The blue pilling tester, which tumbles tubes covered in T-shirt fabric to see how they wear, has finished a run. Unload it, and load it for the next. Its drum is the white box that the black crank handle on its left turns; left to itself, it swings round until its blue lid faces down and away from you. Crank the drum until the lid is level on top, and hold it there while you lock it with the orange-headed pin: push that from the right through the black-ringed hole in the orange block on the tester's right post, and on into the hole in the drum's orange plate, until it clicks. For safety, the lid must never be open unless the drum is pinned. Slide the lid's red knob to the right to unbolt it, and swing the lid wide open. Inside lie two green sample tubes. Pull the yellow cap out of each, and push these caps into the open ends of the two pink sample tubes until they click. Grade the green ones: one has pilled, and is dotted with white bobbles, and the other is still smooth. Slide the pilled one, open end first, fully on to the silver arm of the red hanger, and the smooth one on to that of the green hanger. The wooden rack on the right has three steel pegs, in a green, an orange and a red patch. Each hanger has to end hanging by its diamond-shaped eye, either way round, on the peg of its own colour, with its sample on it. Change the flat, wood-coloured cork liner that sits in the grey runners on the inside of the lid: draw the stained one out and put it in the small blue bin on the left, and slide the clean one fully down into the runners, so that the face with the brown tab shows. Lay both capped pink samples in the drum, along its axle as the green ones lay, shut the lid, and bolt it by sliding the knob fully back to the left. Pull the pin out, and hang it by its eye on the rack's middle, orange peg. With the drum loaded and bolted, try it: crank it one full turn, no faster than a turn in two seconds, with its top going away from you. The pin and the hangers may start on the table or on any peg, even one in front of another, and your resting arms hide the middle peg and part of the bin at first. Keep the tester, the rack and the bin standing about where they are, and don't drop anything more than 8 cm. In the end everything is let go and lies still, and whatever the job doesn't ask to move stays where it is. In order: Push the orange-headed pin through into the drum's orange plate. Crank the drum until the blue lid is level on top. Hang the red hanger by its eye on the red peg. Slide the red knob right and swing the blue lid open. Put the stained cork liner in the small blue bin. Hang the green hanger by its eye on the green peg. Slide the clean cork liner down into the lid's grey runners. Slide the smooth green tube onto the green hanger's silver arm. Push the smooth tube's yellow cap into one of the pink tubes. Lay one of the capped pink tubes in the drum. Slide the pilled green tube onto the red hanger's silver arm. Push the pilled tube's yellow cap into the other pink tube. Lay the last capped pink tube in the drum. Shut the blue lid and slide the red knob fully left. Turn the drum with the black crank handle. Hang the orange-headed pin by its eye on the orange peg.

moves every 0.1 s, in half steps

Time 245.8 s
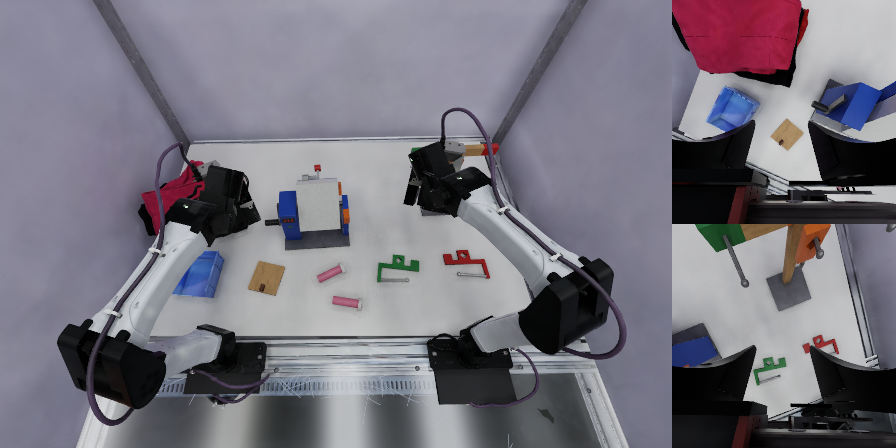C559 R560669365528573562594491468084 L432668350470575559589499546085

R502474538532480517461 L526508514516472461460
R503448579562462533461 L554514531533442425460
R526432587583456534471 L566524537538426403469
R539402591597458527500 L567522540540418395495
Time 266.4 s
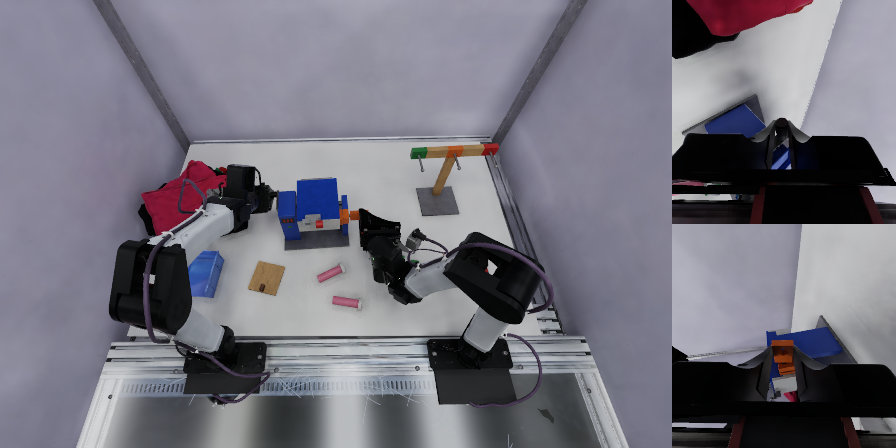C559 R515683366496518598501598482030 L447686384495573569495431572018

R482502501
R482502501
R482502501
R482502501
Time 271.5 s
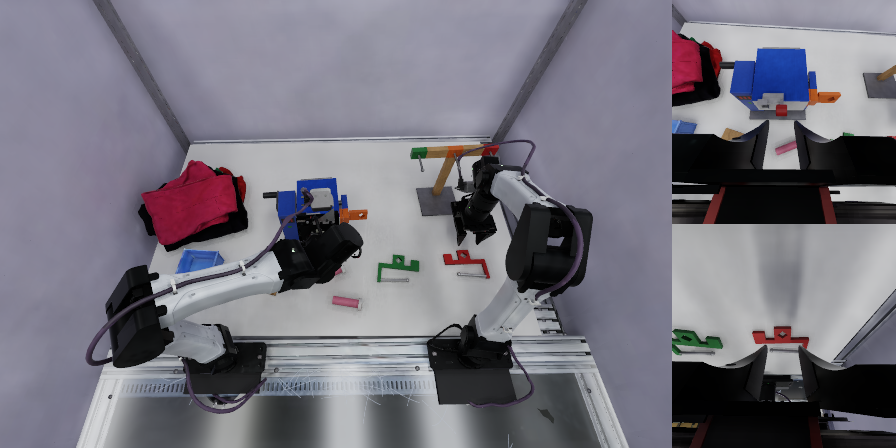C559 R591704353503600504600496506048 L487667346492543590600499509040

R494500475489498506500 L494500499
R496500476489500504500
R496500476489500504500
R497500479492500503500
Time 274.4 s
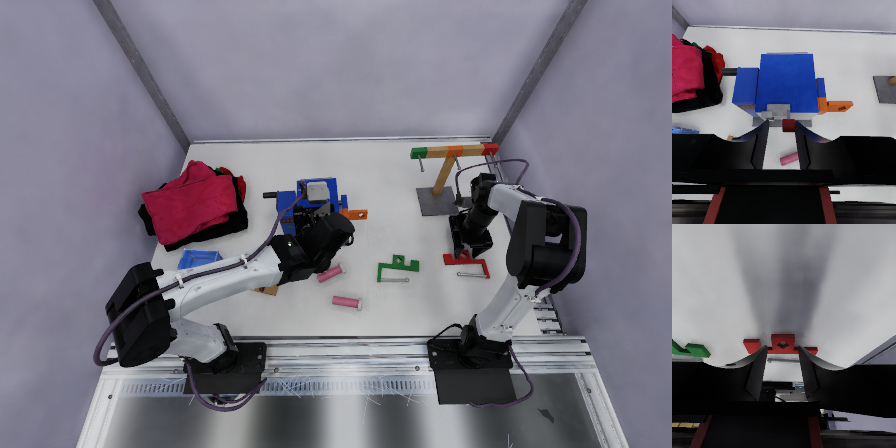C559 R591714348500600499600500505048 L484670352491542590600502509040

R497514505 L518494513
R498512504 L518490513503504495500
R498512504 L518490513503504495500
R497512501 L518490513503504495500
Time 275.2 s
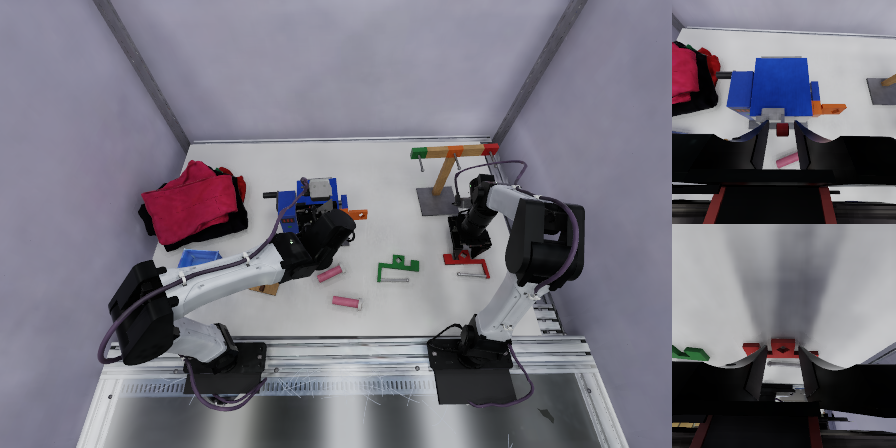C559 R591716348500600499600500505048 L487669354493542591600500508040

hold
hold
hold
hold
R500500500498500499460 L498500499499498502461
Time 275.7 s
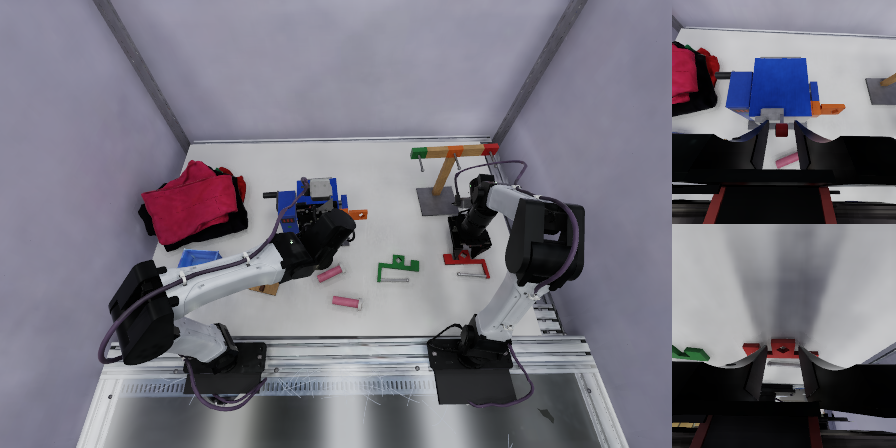C559 R591716348500600499600500505042 L487669354494542591600500507033

R500500500498500499460 L498500499499498502461
R500498500498500499464 L498500499499498502474
R500498500498500499468 L498502499500500500484
R500498500498500499468 L498502499500500500483
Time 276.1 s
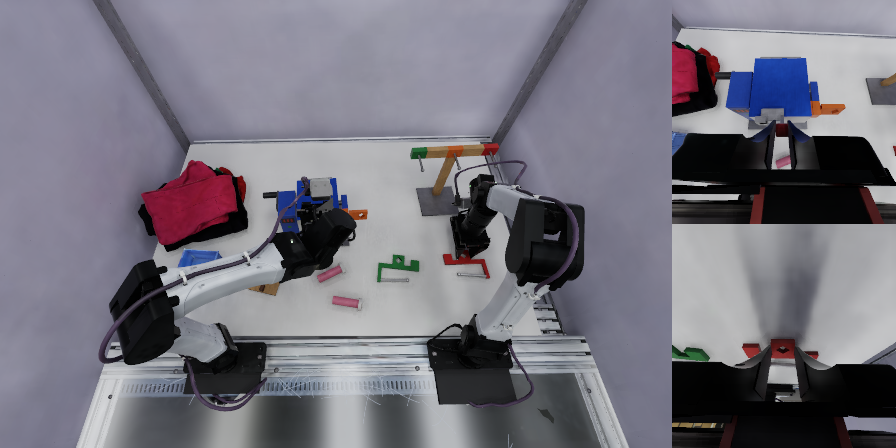C559 R591716348500600499600500505034 L487669354493542591600500507018

R499498502498500499468 L498500499500500500483
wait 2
R501466503 L504502500
R501436503 L511502501
R498412519524502505490 L519502502
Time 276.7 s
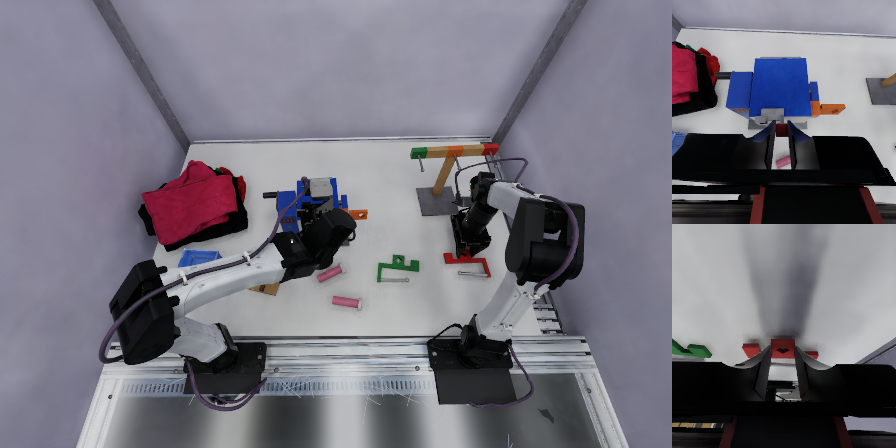C559 R591714349499600498600501505034 L487669354493542591600500507018

R495398535550502512490 L526502501
R496388556586504518490 L530500503
R501386573615504522490 L530500503
R510386573629504520490 L522500501
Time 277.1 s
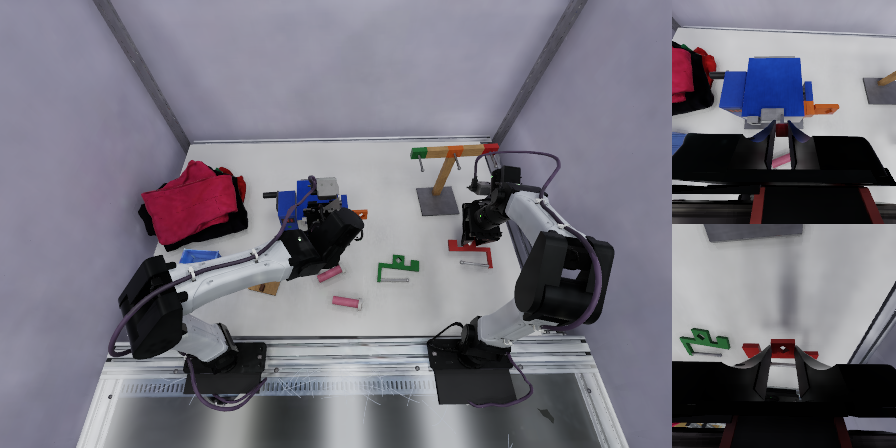C559 R591700353493594532600507501034 L490669354493542590600500508018

R515378577637502517490 L514500502
R527350585640502512490 L513500501
R539324593642502506490 L513500501
R544312595636500497490 L513500500
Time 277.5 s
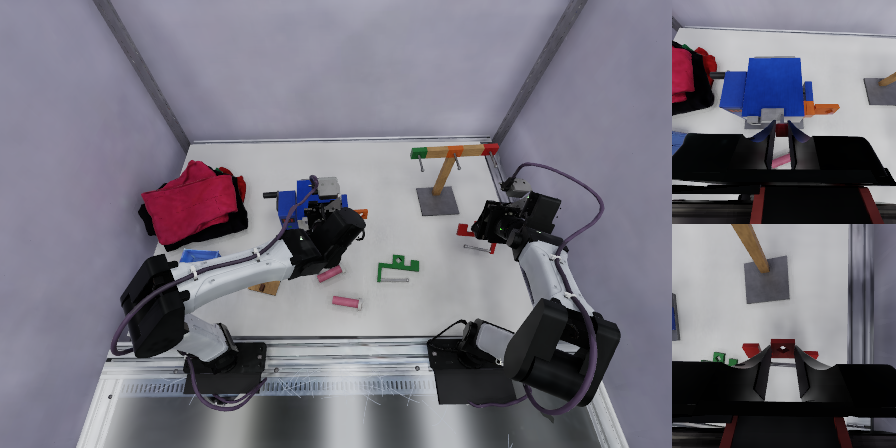C559 R596686360492561579599514499034 L490669354492542590600500508018

R545312589629498489490 L513500500
R536330580613496484490 L513500500
R533342572604496480490 L513500501
R533386568582498480490 L513500501
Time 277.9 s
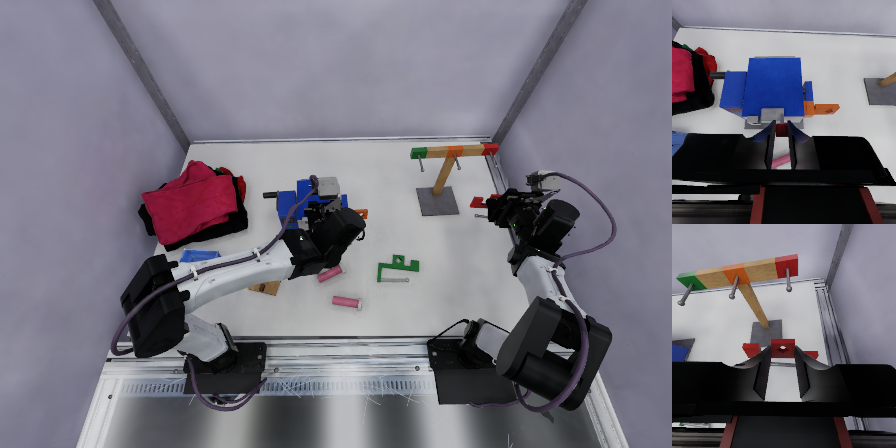C559 R603671372496522598599512502034 L490669354492542590600500508018

R532428563562500485490 L511500501
R518446566543500487490 L513500500
R505446571535498487490 L513500500
R498434552530498487490 L513500500
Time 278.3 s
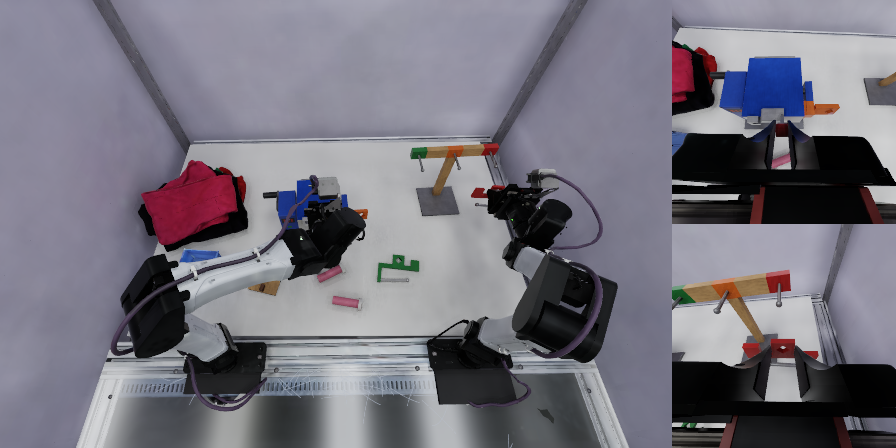C559 R605674381495512599599512504034 L490669354492542590600500508018

R498418539531498486490 L513500501
R504418520530502487490 L513500501
R506428511526502488490 L511500501
R505436509523502489490 L513500500
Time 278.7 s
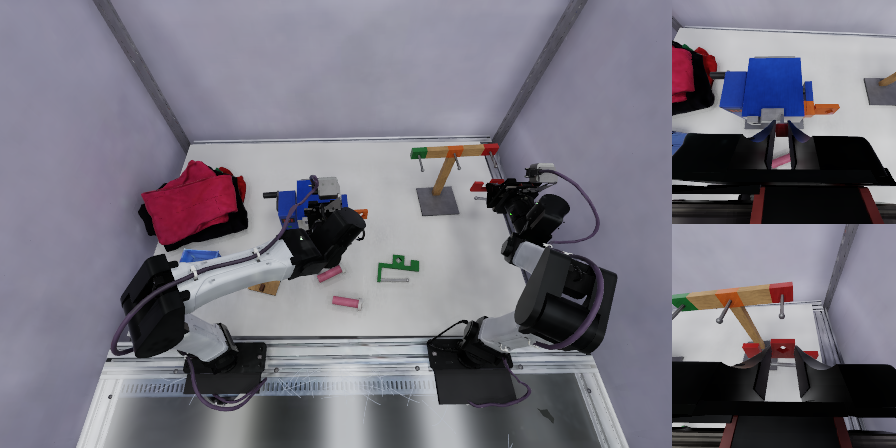C559 R605672383494509599599510505034 L490669354492542590600500508018

R503438508523502489490 L513500500
R503442508520502490490 L513500500
R500450504517500492490 L511500501
R499462502511500494490 L513500501
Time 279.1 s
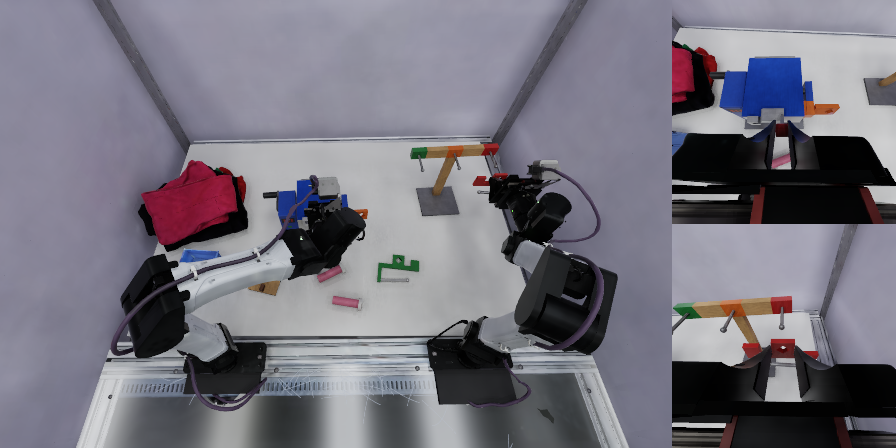C559 R606666385495502600600507505034 L490669354492542590600500508018

R498476499508500497490 L513500501
R498492499 L513500500
R500504500 L513500500
R500512500 L513500500
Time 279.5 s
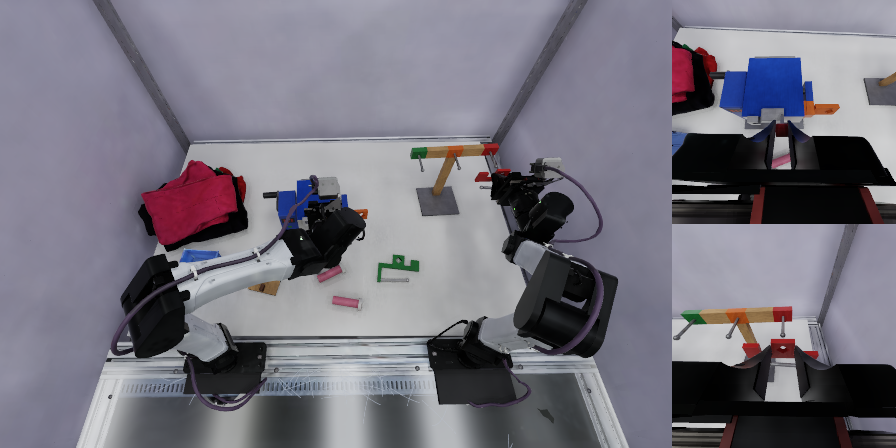C559 R606663385495498600600505505034 L490669354492542590600500508018

R500512500 L513500501
R501512498 L511500501
R501512498 L511500501
R500512500 L513500500
R500510500 L513500500
R501510498 L513500501
R501510498 L513500501
R500510500 L513500501
R500510500 L513500500
R501510498 L513500500
R500510500 L513500500
R500510500 L513500501
R500508500 L513500501
R501506498 L511500501
L513500500
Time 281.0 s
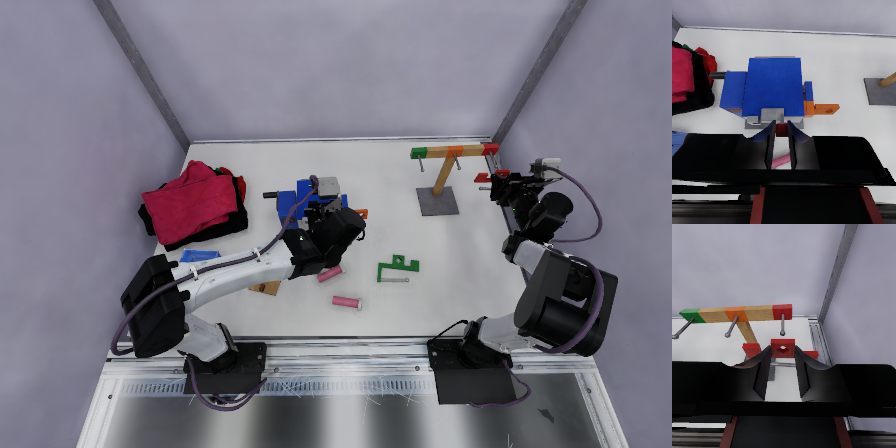C559 R606664385495499600600506505034 L490669354492542590600501508018

L513500500
L513500500
R497500505 L505484503502502501490
R497500512500498500490 L498468504503502503490
R498500519 L499440513506502505490
R497496525501496498490 L497414521510504507490
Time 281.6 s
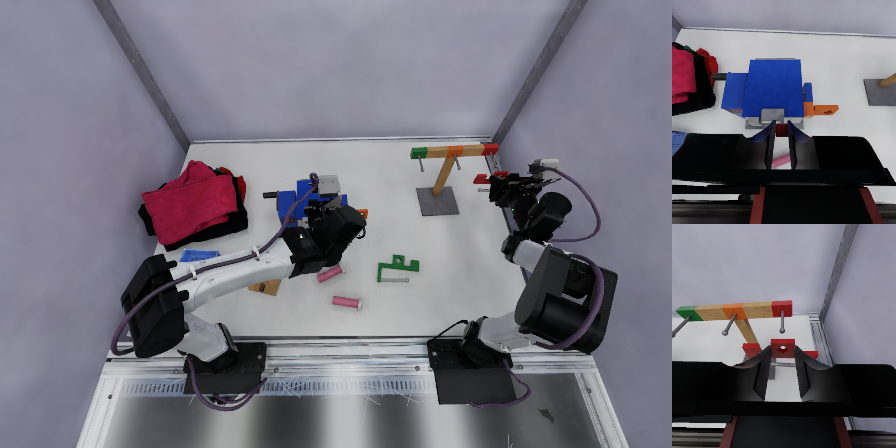C559 R606666385495501600600507505034 L490667355492543590600501509018

R497484530 L498396537513504506490
R499474530506496496490 L499390546513506506490
R498474523506496496490 L499414539511506505490
R499478517506498496490 L500424544509508504490
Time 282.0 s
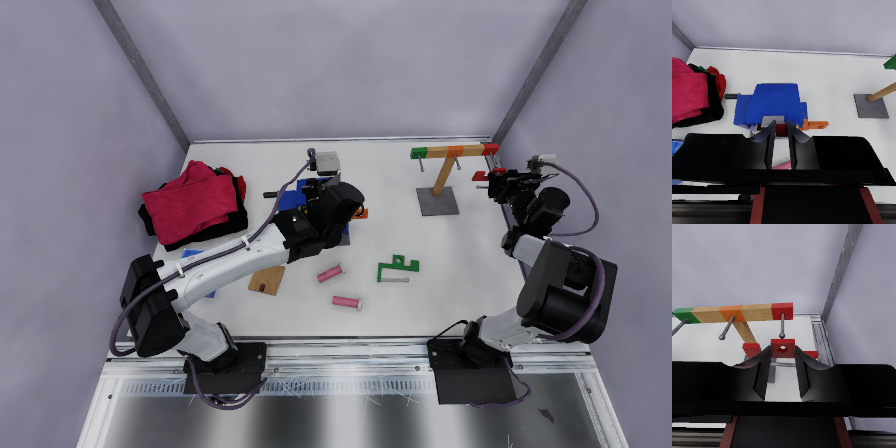C559 R605666388494502600600507506034 L490654361492538592600501509018

R498480510505498498490 L502434549507508503490
R498480510505498498490 L504442544505508503490
R498478508506498496490 L503442556505508503490
R498478508506498496490 L505448562504508502490
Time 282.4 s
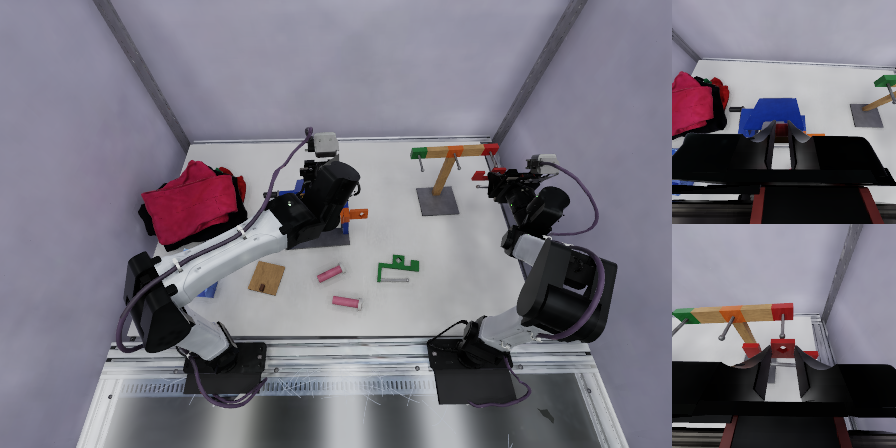C559 R605666389493501600600507506034 L489646368492535593600501508018

R498482508 L504456553504508502490
R499486506 L505460562504508502490
R498492504 L505466566502508501490
R499496502 L505470560502508501490
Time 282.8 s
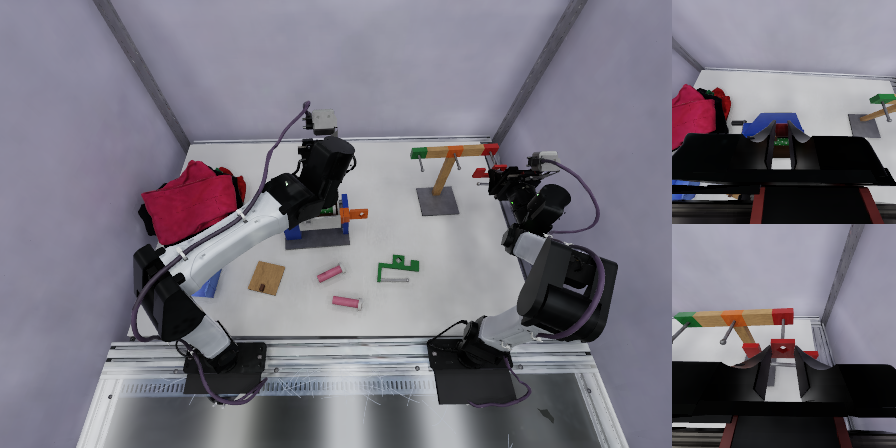C559 R605664390493500600600506507034 L489639377492534594600501508018

L506476569502506501490
L505482571502506501490
L507486561502506501490
L506492569503506499490
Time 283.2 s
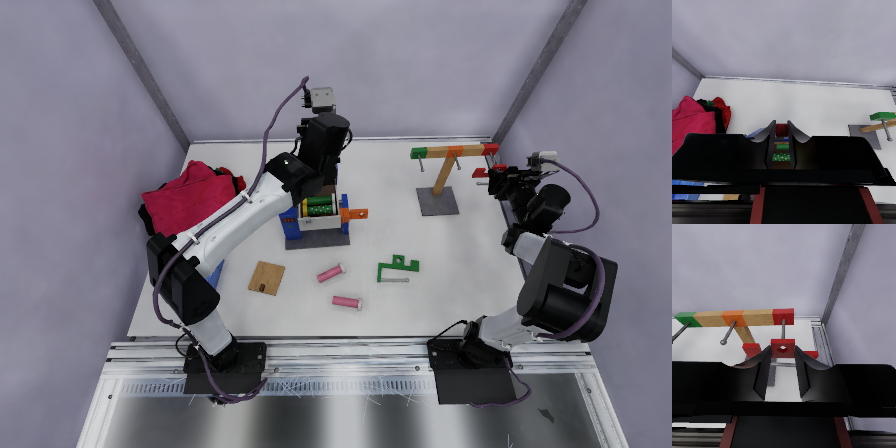C559 R605664390493500600600506507034 L488636387492533594600501509018

L506496573503506499490
L505498566503506499490
L505502571
L505508560
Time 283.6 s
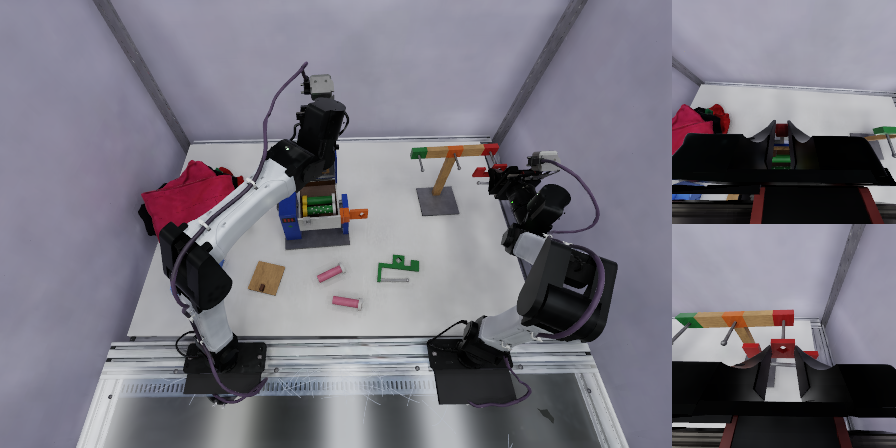C559 R605664390493499600600506507034 L487635397491532594600501509018

L506508554503504499490
L506510549
L507510543
L508512541
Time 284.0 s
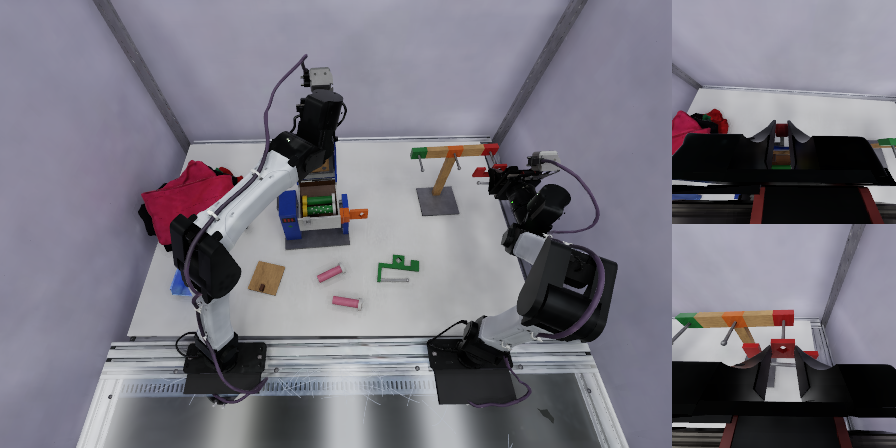C559 R605664390493499600600506507034 L486636404491532595600501509018

L508510530
L508510526
L507510523
L506512525
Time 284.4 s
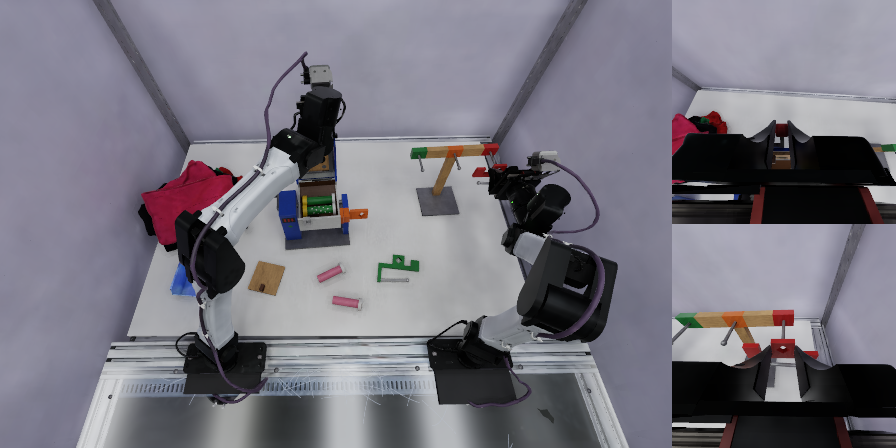C559 R605664390493499600600506507034 L486637407491531595600501509018

L505512527
L505512527501502498490
L503512526
L504510520
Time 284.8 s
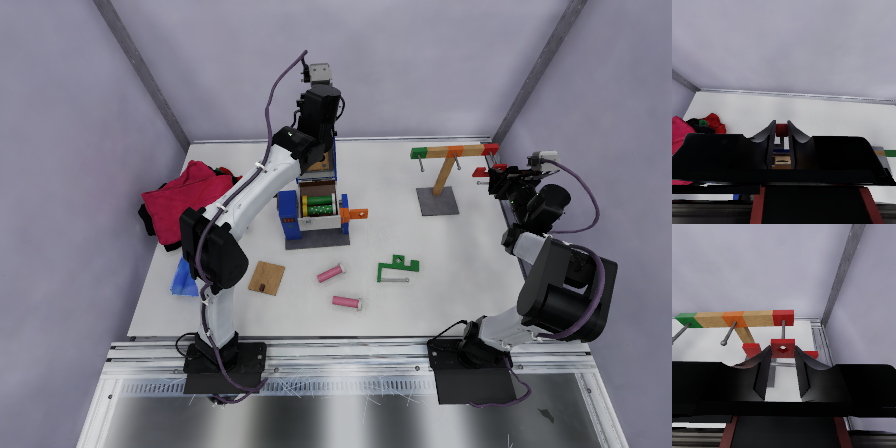C559 R605664390493499600600506507034 L486638409491531595600501509018

L508508512
L507508508
L507506508
L507506508
L507506508
L507506508
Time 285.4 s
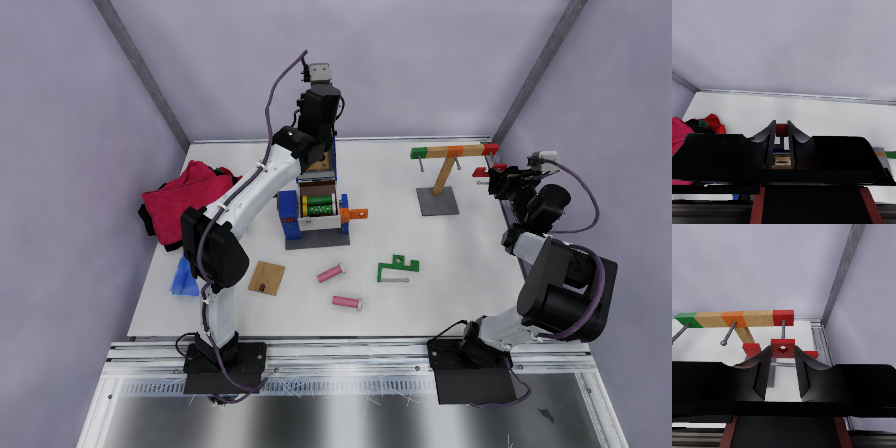C559 R605664390493499600600505507034 L486638410491531595600501509018

L506506505
L505504503
L506502501
L505502498
L505502498
L505502498
L505502498
L505502498
L505502498
L505502498
L505502498
L504502500
L504502500
L504502500
L504502500
L504502500
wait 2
R500502504 L503502499500500500521
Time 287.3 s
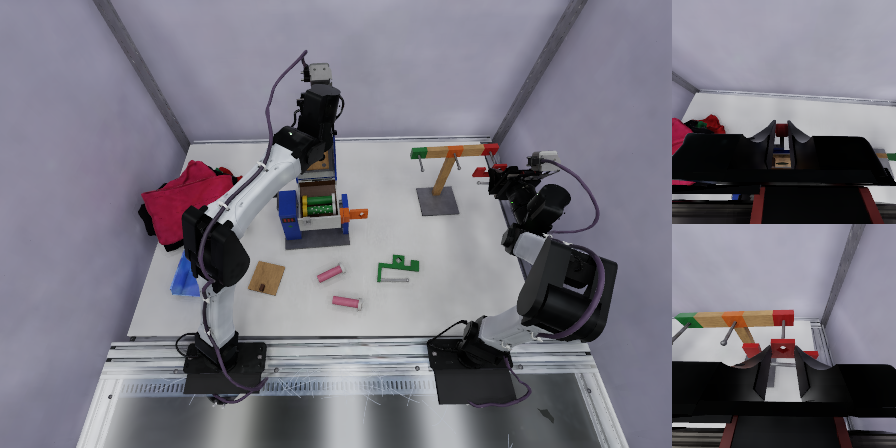C559 R605664390493499600600505507034 L486638411491531595600500509018

R499502511 L503502499500500500521
R498502519497498501490 L502502501500500500519
R498496523 L489496499
R500490520 L484480473503492503500
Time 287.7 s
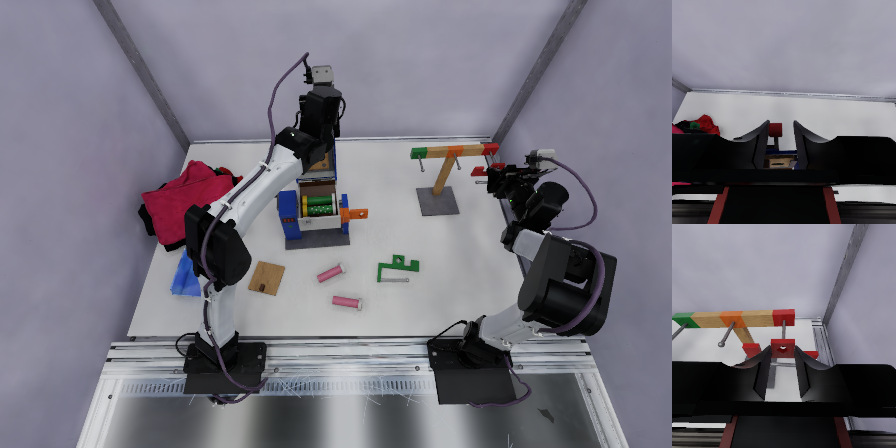C559 R605665392492500600599506508034 L488641411495533594600499506038

R499494511 L483472446503490503500
R500500504 L484464424503492503500
L488452406503494503500
L488458411506494501492
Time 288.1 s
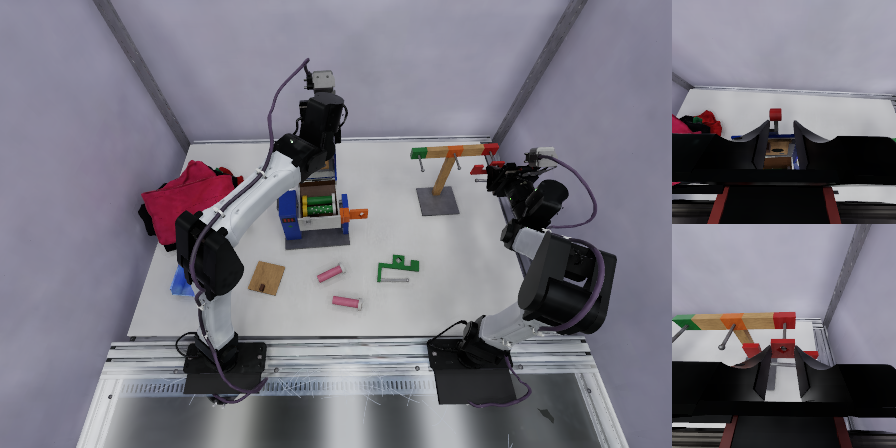C559 R605664393491500600599506509034 L489639403495532595600499506037

L483468426510494498492
L469490444512492499494
L466500460516490499500
L470490475517490497500
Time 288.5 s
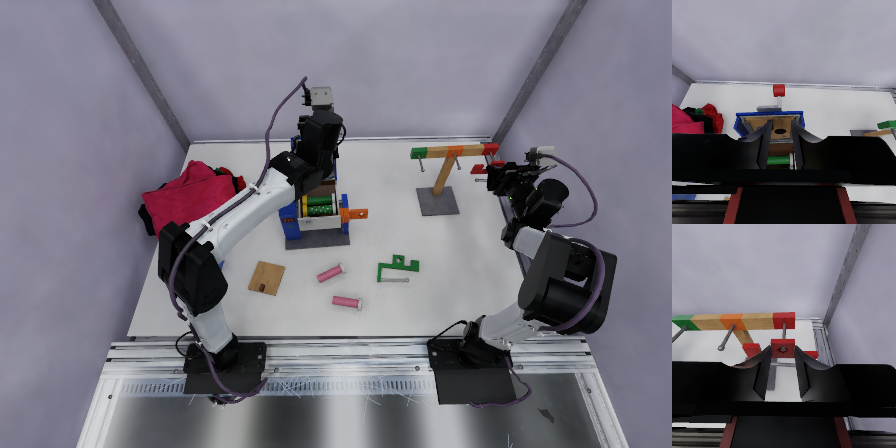C559 R605664393491500600599506509034 L487642395495531595600499505030

L474486479514492498500
L475488482511494501500
L474492479507494503500
L472488478507494503500
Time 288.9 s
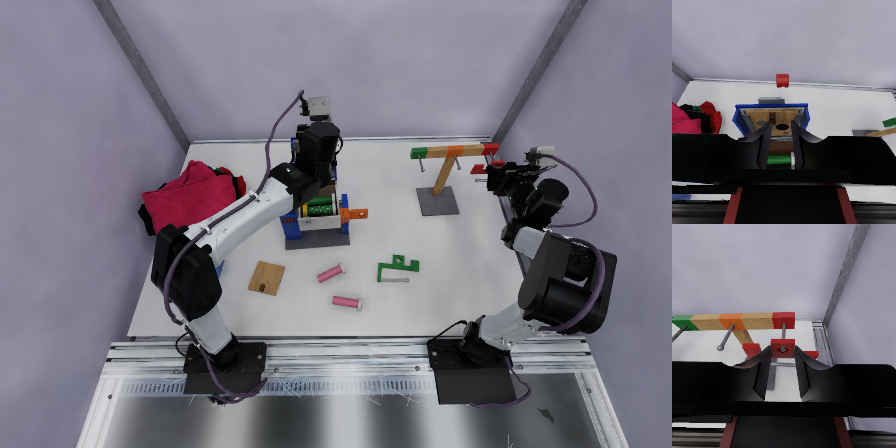C559 R605664393492501600599506508034 L487646394495530595600498506030

L473482481507494503500
L473482481507494503500
L475482482506494505500
L475484482506494505500
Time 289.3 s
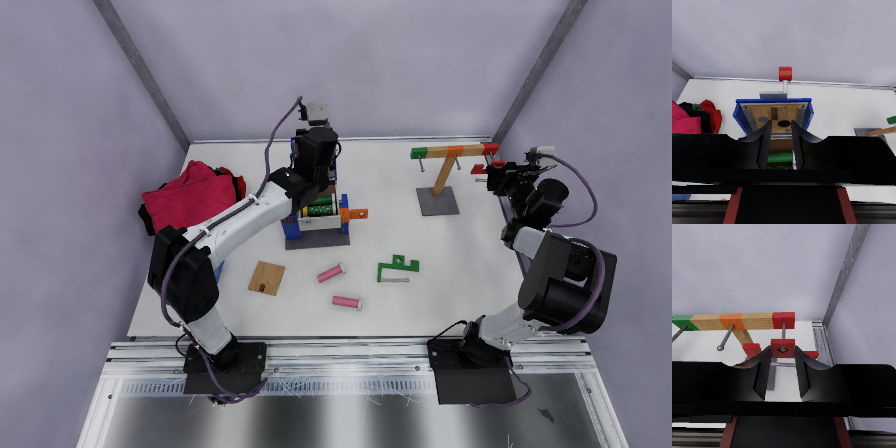C559 R605664393492500600599506508034 L486648393495530595600498506030

L475484482505494504500
L477478483506494505500
L478472485506494505500
L480470486506494505500
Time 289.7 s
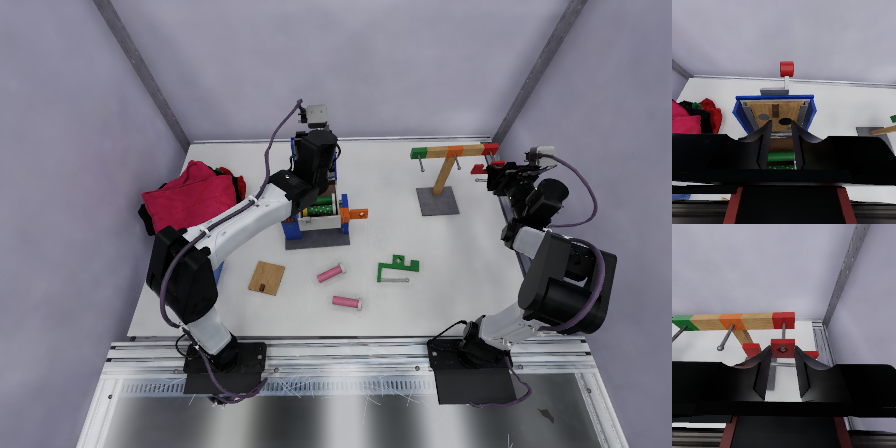C559 R605664393492500600599506508034 L485649392495530595600498506030

L480470486506494505500
L480472486506494505500
L482474487505494504500
L488484492503496503500
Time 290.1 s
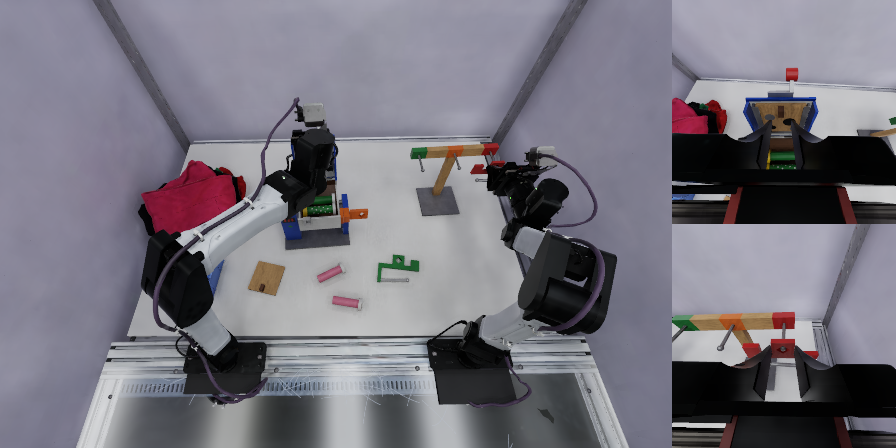C559 R605664393492500600599506508034 L483645391493527596600499508030

L495498497
L499508502
L502510501
L502510501
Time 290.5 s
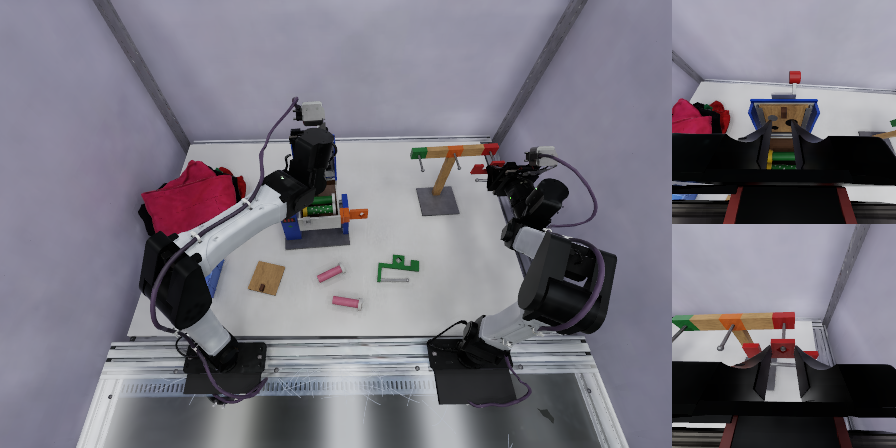C559 R605664393492500600599506508034 L482644390491527596600500509030

L504510502
L502510501
L502508501
L502508501
L502508501
L502508501
L502508501
L502508501
L502508501
L504506502
L502506501
L502504501
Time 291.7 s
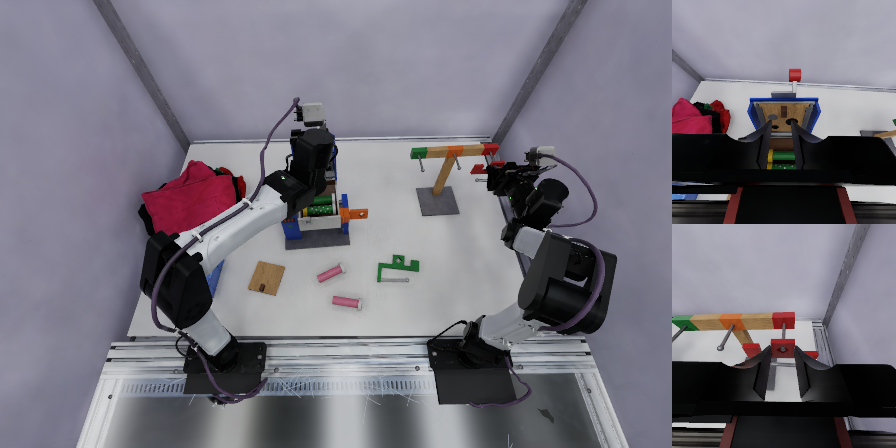C559 R605664393492500600599506508034 L482645390491527596600501509030

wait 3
R499498506502498501490 L502500510503500499500
R499498513 L504502520
R499500517 L505504527503502497500
R496504518500496500490 L505498531506502496500
